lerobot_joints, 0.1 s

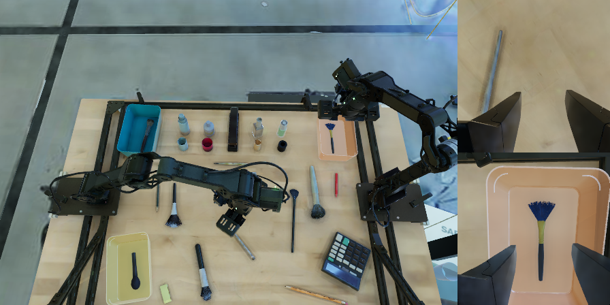R joints -62 86 60 -56 4 28, 258 -342 116, 16 -1 -99, -2 -100 0, 43. L joints -6 136 118 -70 0 -151, -56 -15 68, -1 -4 -100, 82 -57 1, 34. Camera -297 22 1046, 41 1 -91, 2 -100 0
{"right_j1.pos": -61.9, "right_j2.pos": 85.9, "right_j3.pos": 60.5, "right_j4.pos": -55.7, "right_j5.pos": 4.4, "right_j6.pos": 27.7, "right_grip.pos": 54, "left_j1.pos": -5.5, "left_j2.pos": 135.5, "left_j3.pos": 118.3, "left_j4.pos": -69.9, "left_j5.pos": -0.1, "left_j6.pos": -151.3, "left_grip.pos": 42}

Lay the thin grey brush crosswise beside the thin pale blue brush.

{"right_j1.pos": -61.9, "right_j2.pos": 85.9, "right_j3.pos": 60.5, "right_j4.pos": -55.7, "right_j5.pos": 4.4, "right_j6.pos": 27.7, "right_grip.pos": 54, "left_j1.pos": -14.2, "left_j2.pos": 137.3, "left_j3.pos": 123.8, "left_j4.pos": -72.3, "left_j5.pos": -0.5, "left_j6.pos": -145.1, "left_grip.pos": 43}
